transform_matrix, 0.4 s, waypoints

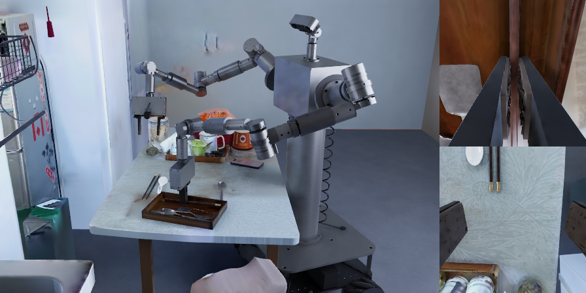R 557 -364 190, 13 28 -95, 90 -43 0, 77. L 509 27 25, 0 -1 -100, -62 -78 1, 5. Camera 936 1614 847, -32 -88 -34, -94 34 0
right matrix: 0.406 0.904 0.135 0.557 0.860 -0.428 0.280 -0.364 0.310 0.002 -0.951 0.190; gripper: 0.077
left matrix: 0.783 -0.622 -0.003 0.509 -0.622 -0.783 -0.006 0.027 0.002 0.006 -1.000 0.025; gripper: 0.005

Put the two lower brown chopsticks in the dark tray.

right matrix: 0.406 0.904 0.135 0.557 0.860 -0.428 0.280 -0.364 0.310 0.003 -0.951 0.190; gripper: 0.078
left matrix: 0.782 -0.623 -0.001 0.509 -0.623 -0.782 -0.005 0.027 0.002 0.005 -1.000 0.021; gripper: 0.020
